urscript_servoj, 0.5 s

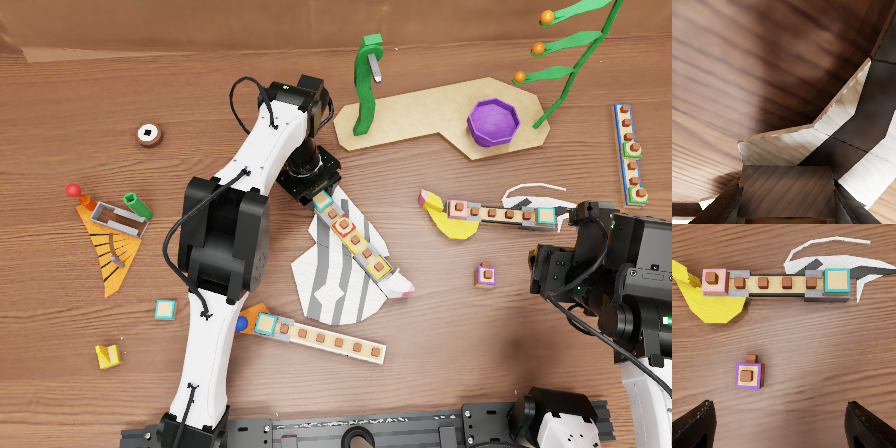R joints -10 50 48 -58 -7 -2, 225 -280 191, 53 -1 -85, -12 -99 -6, 63. L joints -20 143 120 -75 14 -56, 407 60 30, -23 -18 -96, 60 -80 1, 38. Camera 44 46 888, 34 -2 -94, -6 -100 0
servoj([-0.1719, 0.8776, 0.8310, -1.0156, -0.1205, -0.0278]) # right
rq_move(84) # right
servoj([-0.3518, 2.4895, 2.0983, -1.3167, 0.2465, -0.9788]) # left
rq_move(152) # left

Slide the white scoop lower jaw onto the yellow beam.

servoj([-0.1918, 0.8651, 0.7876, -1.0271, -0.0480, -0.0227]) # right
rq_move(83) # right
servoj([-0.3587, 2.5228, 2.0897, -1.2991, 0.2454, -0.9713]) # left
rq_move(255) # left
